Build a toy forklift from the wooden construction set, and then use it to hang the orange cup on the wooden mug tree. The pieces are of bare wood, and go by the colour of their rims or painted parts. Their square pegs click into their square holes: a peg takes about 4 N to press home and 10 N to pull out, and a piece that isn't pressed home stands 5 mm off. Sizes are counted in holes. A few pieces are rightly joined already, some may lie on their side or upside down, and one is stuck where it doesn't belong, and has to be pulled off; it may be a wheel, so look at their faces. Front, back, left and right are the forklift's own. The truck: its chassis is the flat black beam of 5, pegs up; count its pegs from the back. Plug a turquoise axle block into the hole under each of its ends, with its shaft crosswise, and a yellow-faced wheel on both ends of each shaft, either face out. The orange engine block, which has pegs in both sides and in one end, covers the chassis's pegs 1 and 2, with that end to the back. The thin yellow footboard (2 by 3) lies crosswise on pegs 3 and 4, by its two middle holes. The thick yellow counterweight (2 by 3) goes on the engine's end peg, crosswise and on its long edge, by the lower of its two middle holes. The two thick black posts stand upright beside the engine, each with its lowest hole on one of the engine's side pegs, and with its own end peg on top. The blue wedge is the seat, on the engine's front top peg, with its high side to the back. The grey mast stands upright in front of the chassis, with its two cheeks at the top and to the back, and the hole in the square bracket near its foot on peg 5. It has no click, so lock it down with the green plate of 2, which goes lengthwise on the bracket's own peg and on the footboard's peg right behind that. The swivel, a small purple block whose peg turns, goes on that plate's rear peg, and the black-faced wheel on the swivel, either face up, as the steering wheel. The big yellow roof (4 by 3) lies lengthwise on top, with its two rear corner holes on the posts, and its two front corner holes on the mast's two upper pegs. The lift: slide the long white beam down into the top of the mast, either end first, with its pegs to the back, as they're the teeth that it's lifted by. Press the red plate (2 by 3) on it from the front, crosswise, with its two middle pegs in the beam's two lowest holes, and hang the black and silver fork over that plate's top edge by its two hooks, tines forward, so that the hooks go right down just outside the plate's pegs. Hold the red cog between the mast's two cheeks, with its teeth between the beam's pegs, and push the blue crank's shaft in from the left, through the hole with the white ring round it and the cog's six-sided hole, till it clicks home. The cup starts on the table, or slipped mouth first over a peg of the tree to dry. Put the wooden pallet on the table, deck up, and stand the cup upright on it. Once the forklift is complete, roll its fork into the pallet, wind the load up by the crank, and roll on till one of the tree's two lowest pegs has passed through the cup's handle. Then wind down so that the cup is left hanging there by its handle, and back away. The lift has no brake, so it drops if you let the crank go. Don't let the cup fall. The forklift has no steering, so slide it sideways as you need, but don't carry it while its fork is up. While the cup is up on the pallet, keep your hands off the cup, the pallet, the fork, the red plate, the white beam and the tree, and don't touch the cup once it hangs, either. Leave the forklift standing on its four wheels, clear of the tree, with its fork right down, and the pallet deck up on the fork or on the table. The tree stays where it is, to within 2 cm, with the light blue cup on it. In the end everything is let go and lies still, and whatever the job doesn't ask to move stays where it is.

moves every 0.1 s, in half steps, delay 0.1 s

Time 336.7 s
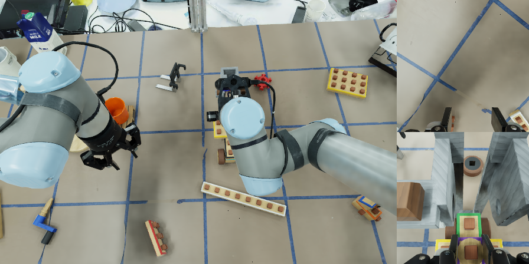C565 R516668341499586550600500501031 L447648298508599488581500559049

R502512500
R502512500
R502514500
R502514498
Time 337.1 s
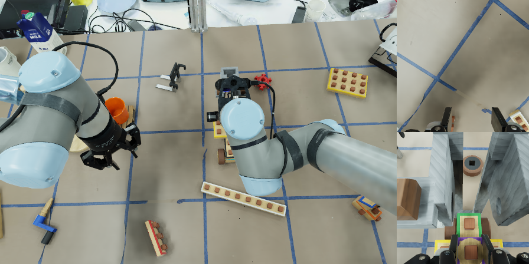C565 R516669341500586550600500501031 L447648298508599488581500559049

R502512500
R502512500
R502512500
R502512498
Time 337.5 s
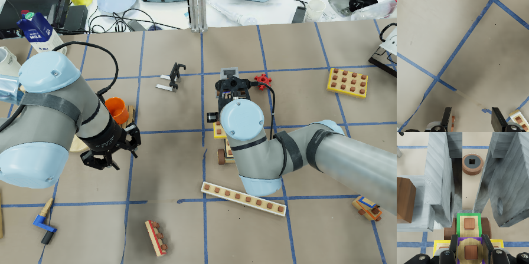C565 R516670341500586550600500501031 L447648298508599488581500559049

R502512498
R502512498
R502512498
R500514498
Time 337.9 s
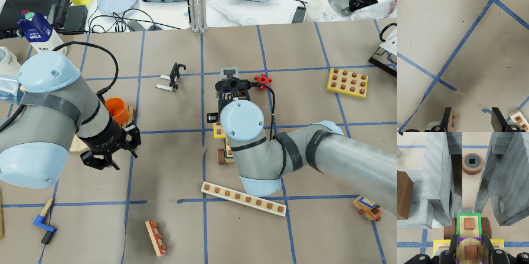C565 R516671341500586550600500501031 L447648298508599488581500559049

R500512498
R500512498
R502510498
R502508498
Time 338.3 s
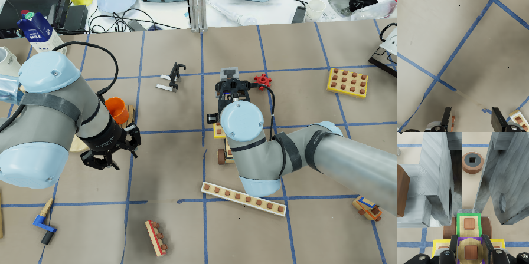C565 R516672341500586550600500501031 L447648298508599488581500559049

R502508498
R502508498
R502508498
R502508498
R502508498
R502508498
R502510498
R502512498
R502514498
R502514498
R502516496496500500490
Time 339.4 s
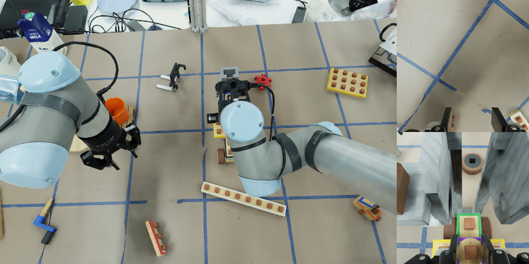C565 R516672341499586551600500501031 L447648298508599488581500559049

R502516496
R502516494
R502516494
R502516494
R502516494
R500500500500500500490
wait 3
R500500500500500500514
R500502500500500500512
